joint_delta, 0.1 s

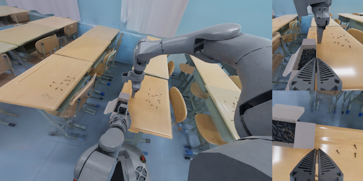R joints 47 -36 -120 -92 57 -58 34, 516 -189 24, 0 0 -100, 95 -31 0, 5. L joints 82 1 44 -138 16 58 10, 380 -103 55, 73 -34 -60, -43 -90 0, 2. Base. Head -18 48. Camera 54 8 613, 63 -29 -72, -25 -95 16

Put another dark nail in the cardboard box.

R515495500490501493509495 L500500500500500500500498 B500500500
